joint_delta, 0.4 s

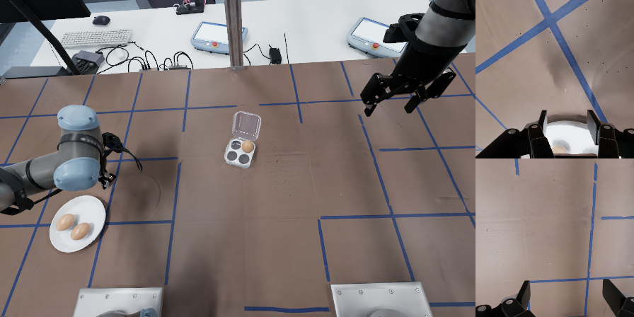R joints 80 -85 91 -89 -95 -9, 512 -352 291, -14 -5 -99, -1 -100 6, 87. L joints -73 -107 -122 -46 117 43, 446 501 54, -21 41 -89, -48 -83 -27, 52. Camera 222 -14 694, 42 4 -91, -2 -100 -5

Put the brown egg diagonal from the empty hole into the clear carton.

R500500500500500500501 L626531494332575638501
